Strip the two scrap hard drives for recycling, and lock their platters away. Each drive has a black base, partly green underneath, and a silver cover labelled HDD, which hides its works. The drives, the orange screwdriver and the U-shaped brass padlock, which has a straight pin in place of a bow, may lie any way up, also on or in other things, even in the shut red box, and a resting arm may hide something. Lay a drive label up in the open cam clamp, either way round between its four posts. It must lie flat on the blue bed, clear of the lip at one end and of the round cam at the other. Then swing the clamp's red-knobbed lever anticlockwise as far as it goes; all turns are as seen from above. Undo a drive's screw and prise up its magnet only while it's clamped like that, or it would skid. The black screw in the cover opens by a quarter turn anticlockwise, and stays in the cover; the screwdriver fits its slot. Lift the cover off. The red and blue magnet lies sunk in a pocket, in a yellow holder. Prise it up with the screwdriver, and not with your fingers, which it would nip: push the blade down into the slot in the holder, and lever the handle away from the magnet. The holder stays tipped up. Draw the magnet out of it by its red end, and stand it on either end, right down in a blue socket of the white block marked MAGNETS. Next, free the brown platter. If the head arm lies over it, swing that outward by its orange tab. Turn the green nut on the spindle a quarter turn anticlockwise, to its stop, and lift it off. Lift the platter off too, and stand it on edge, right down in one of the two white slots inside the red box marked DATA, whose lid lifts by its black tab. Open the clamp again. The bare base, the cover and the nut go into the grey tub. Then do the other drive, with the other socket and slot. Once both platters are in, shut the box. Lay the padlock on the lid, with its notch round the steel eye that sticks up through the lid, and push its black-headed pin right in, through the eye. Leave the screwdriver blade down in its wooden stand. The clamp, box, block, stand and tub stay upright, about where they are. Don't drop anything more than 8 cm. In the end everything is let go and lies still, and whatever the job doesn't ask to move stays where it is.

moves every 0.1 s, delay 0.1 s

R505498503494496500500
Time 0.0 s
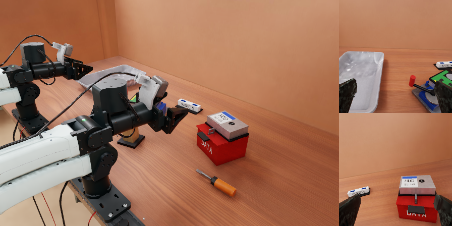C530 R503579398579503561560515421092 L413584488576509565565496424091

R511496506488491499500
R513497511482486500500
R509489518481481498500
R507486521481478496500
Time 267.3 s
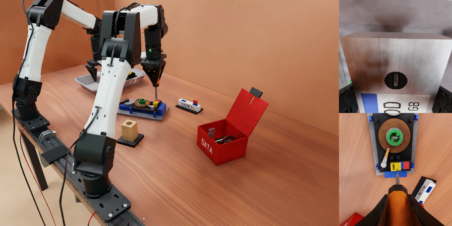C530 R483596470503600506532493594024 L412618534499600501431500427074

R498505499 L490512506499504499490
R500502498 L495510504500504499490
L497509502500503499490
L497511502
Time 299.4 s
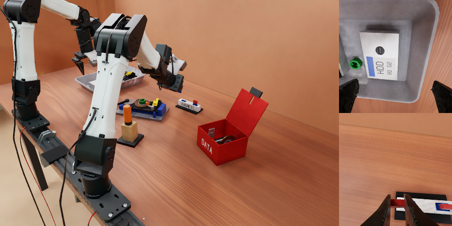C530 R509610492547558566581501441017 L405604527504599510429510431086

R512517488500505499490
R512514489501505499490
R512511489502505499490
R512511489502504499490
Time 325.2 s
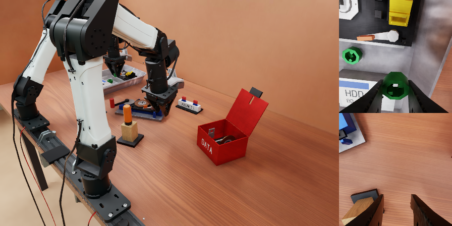C530 R492605429509598518577504437034 L430616541501600503575501434026

L492523510499509501490
L494521505499507501490
L495519501498505501490
L495519498498504501490
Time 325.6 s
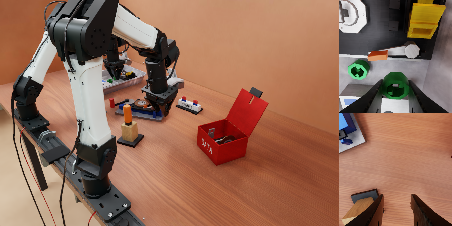C530 R492605429509598518577504437034 L428621544502600503572501431026

L495520496497503502490
L494520496497503502490
L495519496497503502490
L494518496497503501490
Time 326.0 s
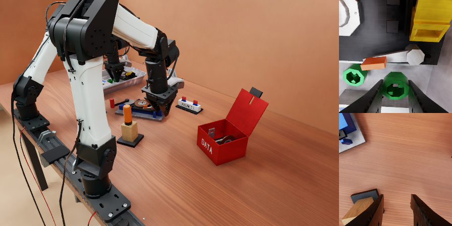C530 R492605429509598518577504437034 L428624544501600502572501430026

L494518496498503501490
L495515496498502501490
L495512496497502501490
L496510497498502501490
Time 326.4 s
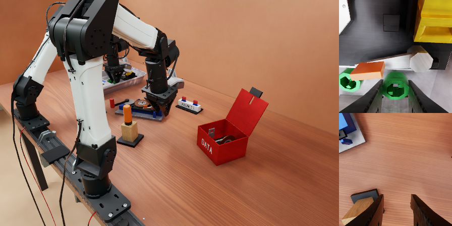C530 R492605429509598518577504437034 L428626543501600502571501430026

L496509497498502501490
L496509497498502501490
L496509497498502501490
L497508498
L498505498
L499502499
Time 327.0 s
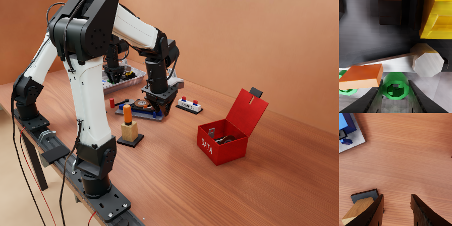C530 R492605429509598518577504437034 L427629543500600500570500429026

hold
hold
hold
L500499500500500500514
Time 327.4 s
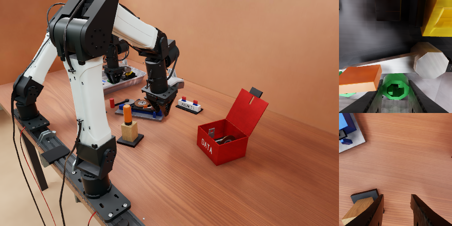C530 R492605429509598518577504437034 L427629543500600500570500429027

L500500500500500500514
L500500500500500500512
hold
hold
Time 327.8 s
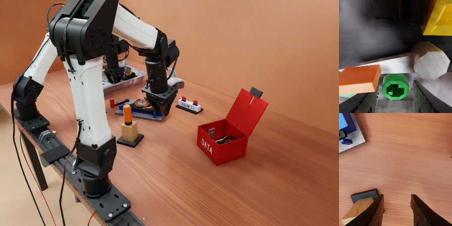C530 R492605429509598518577504437034 L426629543500600500570500429039

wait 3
L502486504503500498500
L505473508506500496500
L505451509507500496500
L506430510507500496500
L513431499507506496500
L520444489508512495500
L517462482505512497500
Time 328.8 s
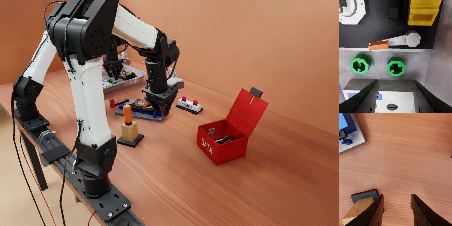C530 R492605429509598518577504437034 L428614542501600503567501426039

L522477470502517498500
L524485464502520499500
L521486468502518499500
L524482469504519497500
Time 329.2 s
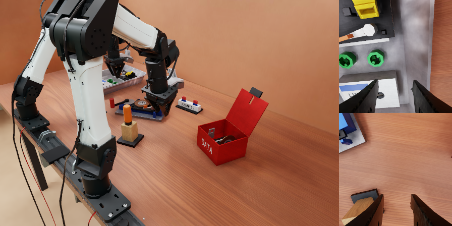C530 R492605429509598518577504437034 L433614532500600500554500416039

L525481469504520496500
L521481473504517497500
L524482470504519496540
L525483467504521496540
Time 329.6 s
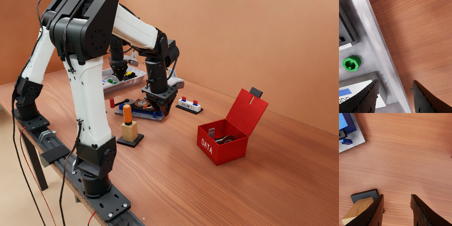C530 R492605429509598518577504437034 L439613524501600502538501408059

L522483471503518497521
L524482469503519496500
L524483467504520496500
L521483471503518496500
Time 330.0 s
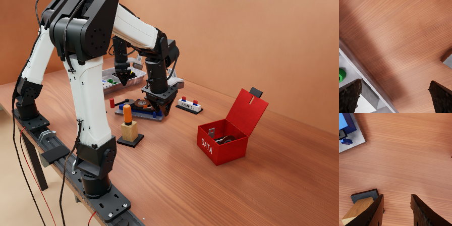C530 R492605429509598518577504437034 L445613514502600502520502402079

L523482468503519496500
L524483466503520496500
L521484471503517496500
L525481470504519495500
